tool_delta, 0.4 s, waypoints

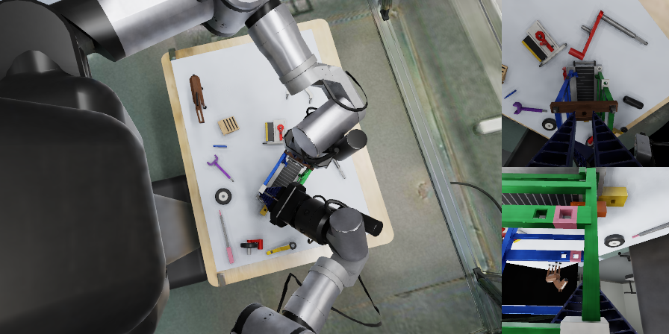R 35 868 77, -56 73 39, -54 4 -84, 9. L 130 814 161, -1 100 0, 83 1 -55, 22. Camera 995, 0 99 17, 100 0 0

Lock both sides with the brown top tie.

R500500500499499501514 L500500500500500500515
